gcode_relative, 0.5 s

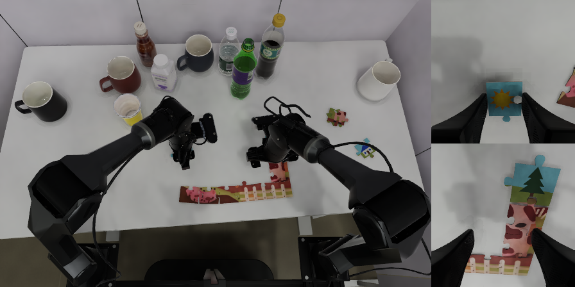R 252 -170 31, 0 0 -100, 16 -99 0, 73. L 280 65 39, 0 -1 -100, -98 -19 1, 44. Camera -3 -2 848, 35 -3 -94, -2 -100 2

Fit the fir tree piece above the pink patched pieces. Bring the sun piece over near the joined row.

T1 G91 G1 X0.0 Y0.0 Z0.0 A0.0 B0.0 C0.0 S73.5
T2 G91 G1 X3.5 Y-30.7 Z-13.9 A-0.1 B-0.2 C-1.0 S37.1
